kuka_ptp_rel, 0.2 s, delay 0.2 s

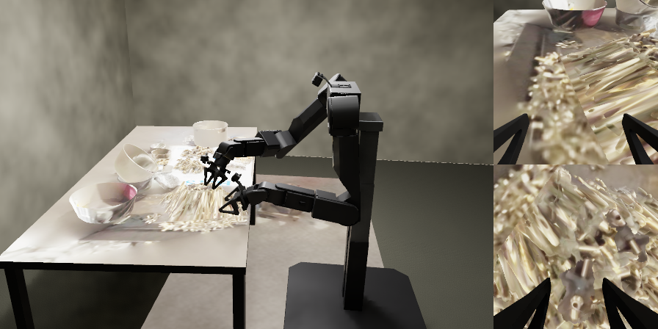R joints -43 6 51 -73 -36 2 63, 529 57 86, 38 42 -82, 74 -67 -1, 54. L joints -5 -5 1 105 6 -1 -33, 437 220 76, 92 -3 -39, -3 -100 1, 99. Camera 145 1778 819, 12 -93 -34, -99 -13 0

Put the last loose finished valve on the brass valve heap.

R: PTP_REL {A1 -0.12, A2 0.85, A3 -1.16, A4 -3.91, A5 -0.57, A6 -0.92, A7 3.51}
R: GRIP(55.4)
